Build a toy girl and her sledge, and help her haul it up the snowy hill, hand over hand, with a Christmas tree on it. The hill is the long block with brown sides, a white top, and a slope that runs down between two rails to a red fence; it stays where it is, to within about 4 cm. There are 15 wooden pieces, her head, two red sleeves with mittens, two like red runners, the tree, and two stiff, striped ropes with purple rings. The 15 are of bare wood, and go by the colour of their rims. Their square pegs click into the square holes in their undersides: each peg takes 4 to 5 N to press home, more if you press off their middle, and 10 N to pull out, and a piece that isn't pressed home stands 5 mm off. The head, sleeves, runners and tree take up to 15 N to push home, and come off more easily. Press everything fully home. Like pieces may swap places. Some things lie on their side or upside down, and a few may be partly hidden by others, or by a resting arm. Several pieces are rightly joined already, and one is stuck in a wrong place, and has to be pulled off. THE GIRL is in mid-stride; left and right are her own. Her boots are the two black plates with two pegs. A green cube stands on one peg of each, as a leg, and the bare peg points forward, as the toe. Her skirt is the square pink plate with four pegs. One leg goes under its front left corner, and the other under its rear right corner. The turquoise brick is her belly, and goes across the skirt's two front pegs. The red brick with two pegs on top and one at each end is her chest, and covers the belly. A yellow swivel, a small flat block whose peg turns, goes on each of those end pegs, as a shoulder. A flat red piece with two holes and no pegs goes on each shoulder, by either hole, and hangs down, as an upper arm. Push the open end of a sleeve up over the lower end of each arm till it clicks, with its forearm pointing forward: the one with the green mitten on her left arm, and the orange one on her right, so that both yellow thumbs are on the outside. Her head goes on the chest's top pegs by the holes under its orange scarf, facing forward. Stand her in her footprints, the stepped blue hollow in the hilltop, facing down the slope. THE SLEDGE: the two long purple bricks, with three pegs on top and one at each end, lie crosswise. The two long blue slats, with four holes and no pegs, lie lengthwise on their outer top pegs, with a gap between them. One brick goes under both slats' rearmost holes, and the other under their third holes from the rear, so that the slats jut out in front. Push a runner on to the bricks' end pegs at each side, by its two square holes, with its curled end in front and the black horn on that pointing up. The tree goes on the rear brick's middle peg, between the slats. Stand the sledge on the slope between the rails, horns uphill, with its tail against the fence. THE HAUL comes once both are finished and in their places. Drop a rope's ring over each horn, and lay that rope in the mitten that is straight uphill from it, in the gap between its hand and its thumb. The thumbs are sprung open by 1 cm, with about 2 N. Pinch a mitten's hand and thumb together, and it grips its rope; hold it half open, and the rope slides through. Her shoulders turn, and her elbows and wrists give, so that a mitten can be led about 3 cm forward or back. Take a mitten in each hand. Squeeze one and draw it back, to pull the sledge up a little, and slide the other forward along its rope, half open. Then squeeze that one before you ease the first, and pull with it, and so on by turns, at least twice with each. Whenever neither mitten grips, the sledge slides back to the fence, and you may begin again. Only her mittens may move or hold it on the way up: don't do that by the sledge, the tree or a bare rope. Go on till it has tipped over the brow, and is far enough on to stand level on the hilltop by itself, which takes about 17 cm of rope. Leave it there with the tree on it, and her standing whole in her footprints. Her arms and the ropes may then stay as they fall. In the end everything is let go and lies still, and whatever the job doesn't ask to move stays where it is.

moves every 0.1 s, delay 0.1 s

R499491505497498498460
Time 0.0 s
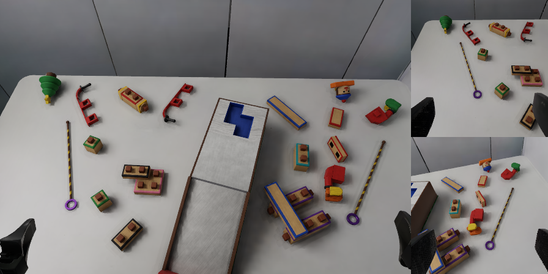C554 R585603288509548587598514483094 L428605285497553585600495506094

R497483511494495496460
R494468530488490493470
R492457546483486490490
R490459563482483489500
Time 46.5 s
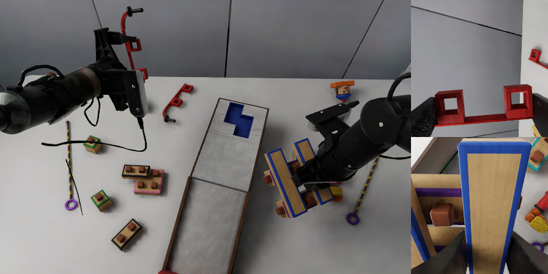C554 R556633320486598514591508541031 L467609377544535583513589456088

R472477504516501516490 L561484433503530491490
R470477502516502516490 L556488428500530491490
R470476501516502517490 L552490424498530491490
R471476500515503518490 L546494420496530492490
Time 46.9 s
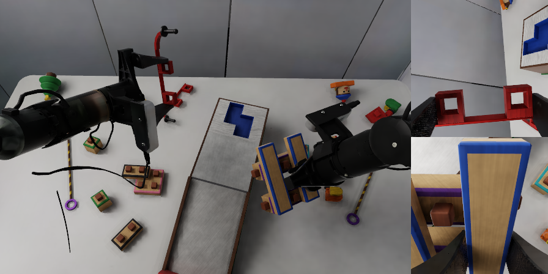C554 R548629319473592528589513543031 L485606355571528565507588453088

R472475500515504518490 L541496417494530492490
R473472499514505519490 L535498416493530493490
R475470499514505520490 L530498416492529494490
R479468499513505520490 L526500422491527495490
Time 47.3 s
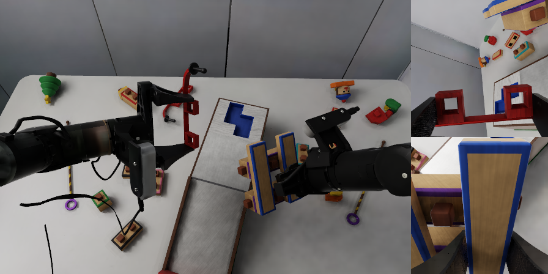C554 R540625318460582541588521544031 L497606329589526537498584446088

R482468499513506520490 L524501427491526496490
R487473500510505516490 L522502456494517498490
R490477502508504513490 L520503481497509499490
R494482504505503509490 L513501497499503499490
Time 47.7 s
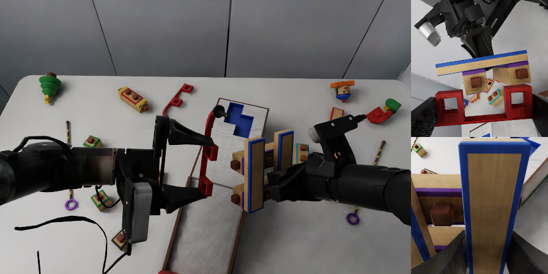C554 R535620316450571550585530543031 L504607309596525512487579441088

R496484504504502506490 L507500504
R497488505504502504490 L503499503500500499490
R498491506504501502490 L502499499499501499490
R498490506504501502490 L501499499
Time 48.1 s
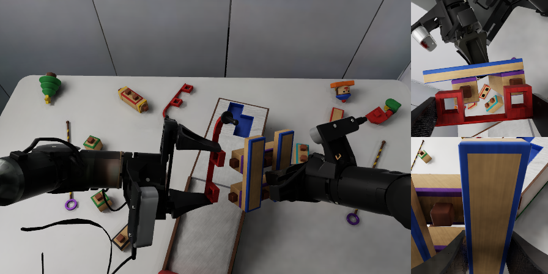C554 R534619316448569551585532542031 L506608308597524509486579440088

R499490506503501502490 L501498499
R498490506503502503490 L501498499
R498489506503502503490
R498489506503501503490
R498489506503501503490
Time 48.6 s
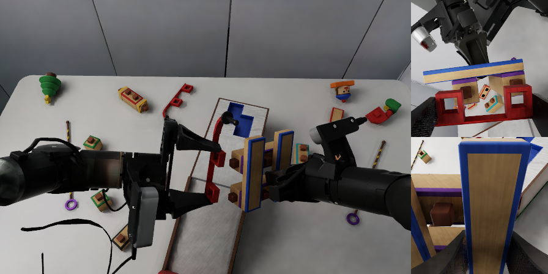C554 R534619316449569551585532542031 L507608308597524509486579440088

R498490506504501502490
R498490505503502503490
R499490506503502503490
R499490506503502503490
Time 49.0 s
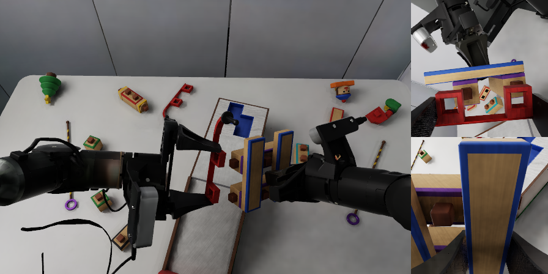C554 R534619316449569551585532543031 L507608307597524509486578439088

R498489506503502503490
R498489506503501503490
R498489506503502503490
R498484509505502504490
R497478513507503505490
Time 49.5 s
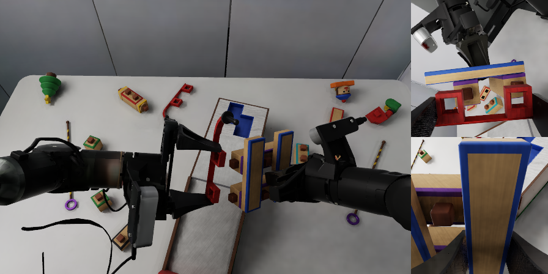C554 R534619316449569551585532543031 L507608308597523509486578439088

R497478512507503505490
R496480511506503505490
R498488506503502503490
R499494501501500502490
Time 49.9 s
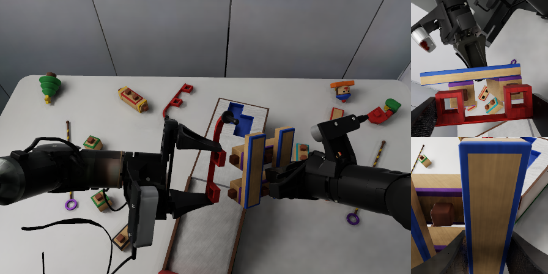C554 R534618317449567553585532542031 L507608308597523509487578439088

R499494501
R499493501
R498492502
R499491503502501502490
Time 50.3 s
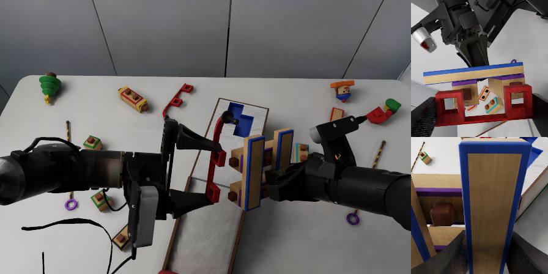C554 R534619316448568552585531543031 L507608308597523509486578439088

R499491504502502502490
R499491504502502503490
R499491504502502503490
R498490504502501502490
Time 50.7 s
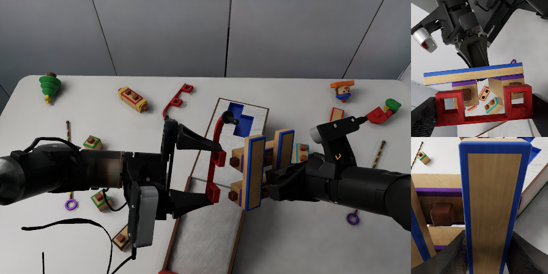C554 R534619316449568552585531542031 L507608308597523509486578439088

R498490504502501503490
R498490504502501503490
R498489504502501503490
R497490504502501503490
R497490504502501503490
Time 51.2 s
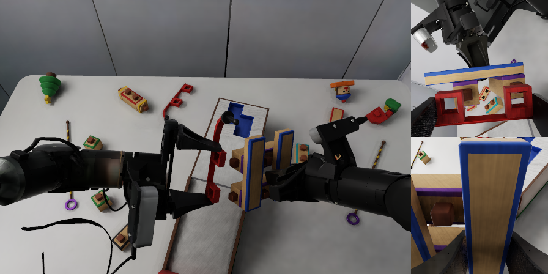C554 R534619316449568552585531543031 L507608308597523509486578439088

R496482507503501503490
R494474511504502504490
R495478510503502504490
R497486507502501503490
R498491504
R498491503
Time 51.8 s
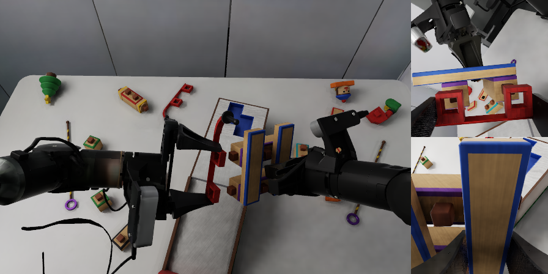C554 R533616317449568553585532542031 L507608308597523509486578439088

R498490504
R498490505502501502490
R498490505502502503490
R498489505502502503490
R498489505502502503490
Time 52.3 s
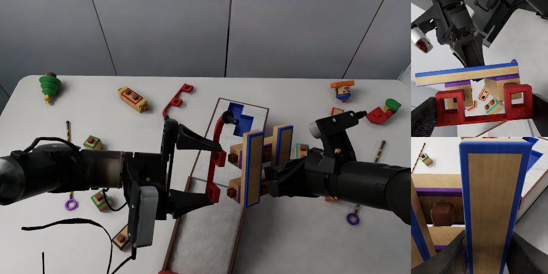C554 R533617317449568552585531543031 L507608308597523509486578439088

R498489505502501503490
R498489505502501503490
R498488505503501502490
R498489505503501503490
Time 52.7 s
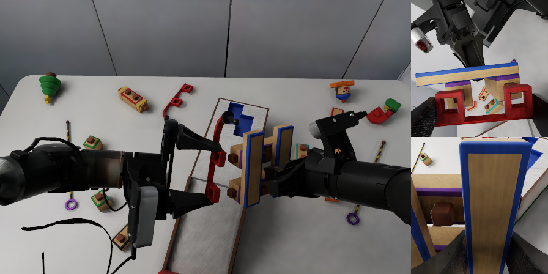C554 R533617317449569552585531543031 L507608308597523509486578439088

R498488505502502503490
R498488505503501503490
R498488505502501503490
R498488505502501503490
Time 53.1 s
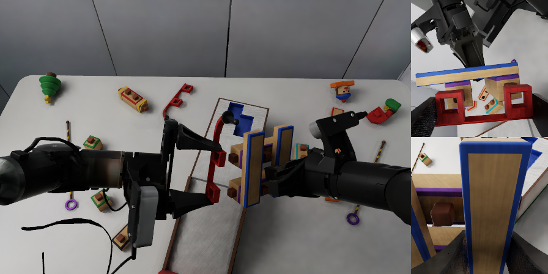C554 R534617317449569552585531543031 L507608308597523509486578439088

R498488505503501503490
R497488506503501503490
R497488506503501503490
R497487506503502503490
R497487506503502503490
R498487506503502504490
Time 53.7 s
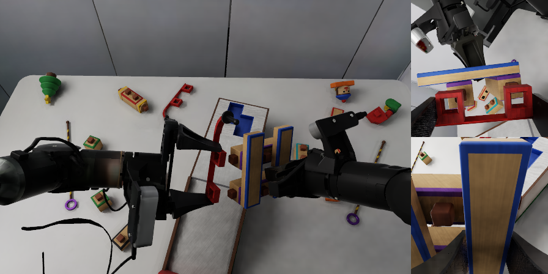C554 R534617317449569551585531542031 L507608308597523509486578439088

R497487506503501503490
R497487506504501503490
R497487506503501503490
R497487506503501503490
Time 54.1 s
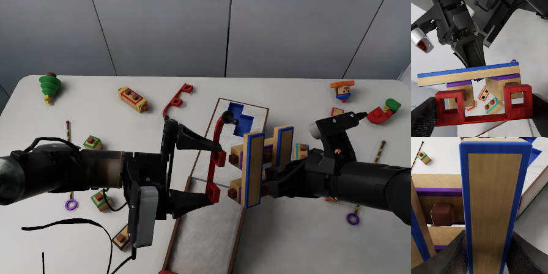C554 R534617317449569551585531542031 L507608308597523509486578439088

R497487506503501504490
R497487506503501503490 L502503501498499499490
R497487506503501503490 L505506501497498497490
R497487506503502503490 L507505505498498498490
R497487506503502504490 L507502508500497499490
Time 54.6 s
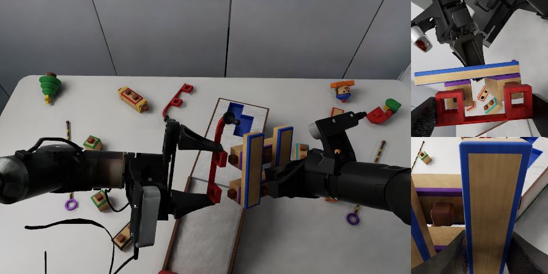C554 R534617317449569551585531543031 L508609308597523509487578438088

R498487506503502504490 L505502508
R497487506503501503490 L505502508
R497487506503501503490 L505503508
R497487506503501503490 L506503507
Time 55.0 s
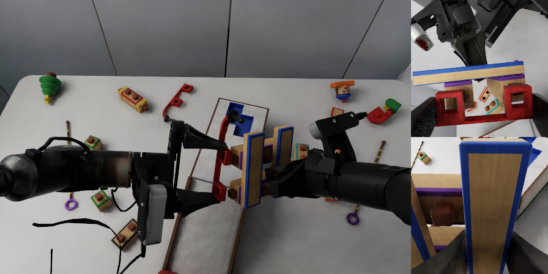C554 R534617317449569551585531542031 L510609309597522509488578438088

R497487506503501503490 L505503507
R497487506503501503490 L504503506
R496487505503501503490 L503504500
R496486505503500503490 L502506494
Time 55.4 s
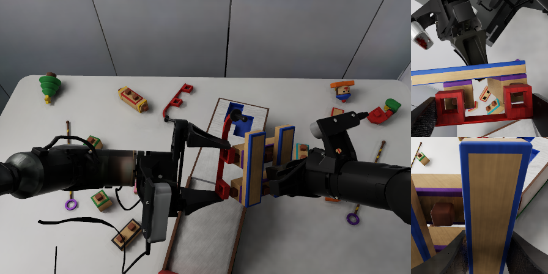C554 R534618317450569552586531541031 L511610310597522510489578438088

R496487504503500503490 L502507490
R495487504504500503490 L503507487
R495486505503500504490 L503507487
R495486505503501504490 L503506488
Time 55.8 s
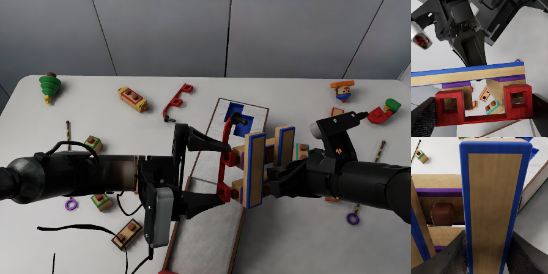C554 R535618317450570551586530542031 L511611309597521511490578438088

R495486505504501504490 L502505491501498501490
R495486506504501505490 L502504493502496501490
R495486506503501505490 L502504493502495501490
R495486506504501505490 L503504494503494501490
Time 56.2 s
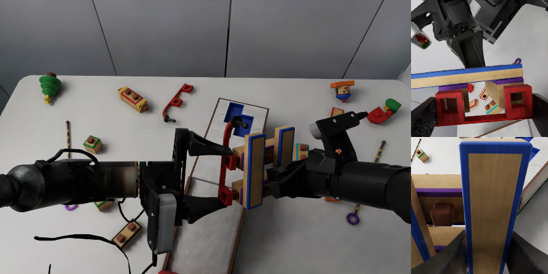C554 R535618317450570551585530543031 L512611308597521515493578438088

R495486506503502505490 L503504495503494501490
R495486505503502504490 L503505495503494501490
R495486505503502505490 L502503496503494501490
R495486506503502505490 L502502498503494501490
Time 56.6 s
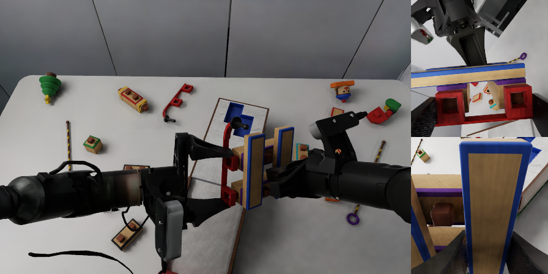C554 R534618317450570551585530543031 L513612308595520523498580440088

R495486506503502505490 L501498502503496501490
R496486506503502505490 L500495506
R495486505503502504490 L499497502501500501490
R495487505503501504490 L499498499500501500490
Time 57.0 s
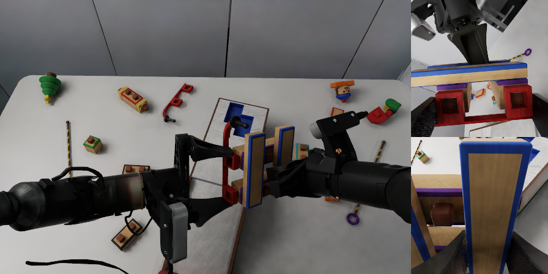C554 R535618317450570551585530542031 L513612309594519527500581441088

R495487504503501504490 L499499498
R495487505503501504490 L499499499
R495487505503501504490
R496487505503501504490 L499499499
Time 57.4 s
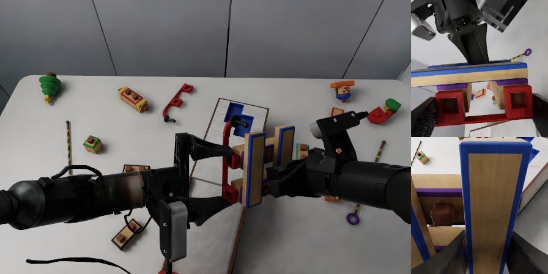C554 R534618317450570551586531542031 L513612309594519526500581441088

R496487505503501504490 L499499499
R496487505503501504490 L499499498
R496487505503501504490
R496487505503501504490
R496487505503501504490
R496487505503501504490
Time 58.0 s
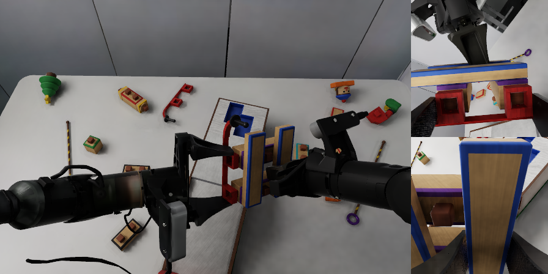C554 R534617317450570551585531542031 L513612309595519526500581441088

R496487505503501504490
R496487505503501504490
R496487505503501503490
R493490499502499503490 L504503504500499501490
